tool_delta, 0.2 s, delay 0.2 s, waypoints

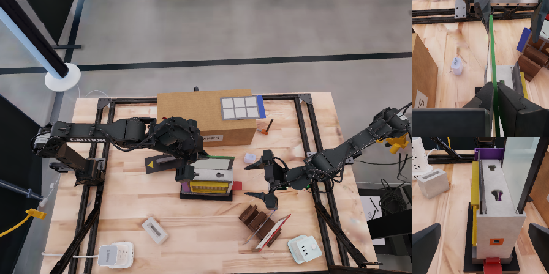R 136 837 220, -91 42 4, 5 -1 100, 79. L -7 753 276, 76 65 -3, -4 0 -100, 3. Camera 1034, 0 91 41, 100 1 0

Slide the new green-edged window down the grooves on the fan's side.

R500500500500500501501 L475500523500498500497
